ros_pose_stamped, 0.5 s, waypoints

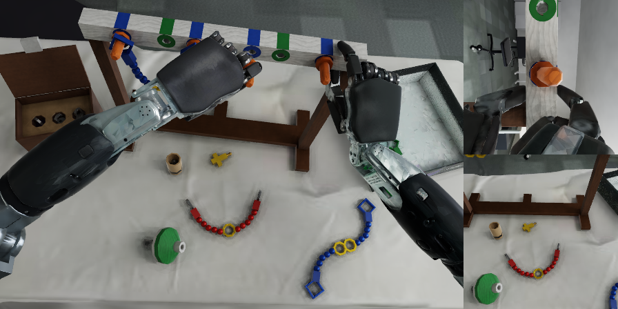R 508 -189 332, 97 25 0, 0 0 100, 32, tips 9 13 127, 9 75 144, -2 35 87, -18 32 83, -36 29 82. L 461 -54 344, 57 -66 -50, 8 -56 83, 11, tips -8 15 126, -4 59 142, 4 34 85, 21 31 80, 37 31 78. Camera 154 1 757, 40 -7 -91, -1 -100 7
right_pose: {position: {x: 0.5077, y: -0.1887, z: 0.3318}, orientation: {x: 0.433, y: 0.558, z: 0.559, w: 0.434}}
right_gripper: {position: 0.0317}
right_thumb: {thumb_x: 0.0093, thumb_y: 0.0134, thumb_z: 0.1268}
right_index: {index_x: 0.0088, index_y: 0.0754, index_z: 0.1435}
right_middle: {middle_x: -0.0019, middle_y: 0.0355, middle_z: 0.0865}
right_ring: {ring_x: -0.0184, ring_y: 0.0318, ring_z: 0.0833}
right_little: {little_x: -0.0358, little_y: 0.0294, little_z: 0.0820}
left_pose: {position: {x: 0.4613, y: -0.0540, z: 0.3436}, orientation: {x: 0.848, y: 0.175, z: 0.243, w: 0.437}}
left_gripper: {position: 0.0109}
left_thumb: {thumb_x: -0.0077, thumb_y: 0.0152, thumb_z: 0.1261}
left_index: {index_x: -0.0042, index_y: 0.0595, index_z: 0.1420}
left_middle: {middle_x: 0.0044, middle_y: 0.0335, middle_z: 0.0847}
left_ring: {ring_x: 0.0206, ring_y: 0.0311, ring_z: 0.0805}
left_little: {little_x: 0.0371, little_y: 0.0311, little_z: 0.0778}

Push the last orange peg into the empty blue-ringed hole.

right_pose: {position: {x: 0.5077, y: -0.1887, z: 0.3318}, orientation: {x: 0.433, y: 0.559, z: 0.559, w: 0.433}}
right_gripper: {position: 0.0136}
right_little: {little_x: -0.0358, little_y: 0.0295, little_z: 0.0819}
left_pose: {position: {x: 0.4706, y: -0.0551, z: 0.3423}, orientation: {x: 0.848, y: 0.174, z: 0.243, w: 0.437}}
left_gripper: {position: 0.0000}
left_thumb: {thumb_x: -0.0077, thumb_y: 0.0145, thumb_z: 0.1262}
left_index: {index_x: -0.0042, index_y: 0.0599, index_z: 0.1422}
left_middle: {middle_x: 0.0044, middle_y: 0.0335, middle_z: 0.0846}
left_little: {little_x: 0.0371, little_y: 0.0312, little_z: 0.0777}
